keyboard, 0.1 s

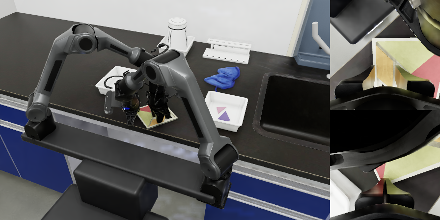R -119 709 898, 9 81 57, -7 58 -81, 0. L -30 703 845, 0 100 1, -47 -1 88, 34. Camera 730, 0 62 78, 100 0 0

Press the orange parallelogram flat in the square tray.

L> x1
